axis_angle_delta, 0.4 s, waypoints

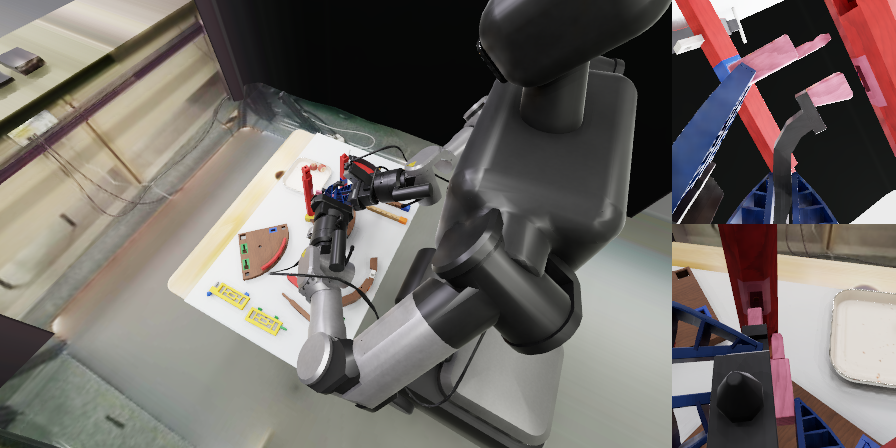R 378 -64 122, 83 20 -52, 23 -97 1, 12. L 370 -47 190, 41 -89 -20, 85 29 43, 10. Camera 104 436 910, 24 -45 -86, -88 -47 0

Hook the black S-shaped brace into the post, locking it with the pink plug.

right position: 0.0 0.0 0.0; rotation: -0.91 0.08 0.41 0.1; gripper: 0.0
left position: 0.6 0.1 0.0; rotation: 0.20 -0.92 0.35 1.7; gripper: 0.0
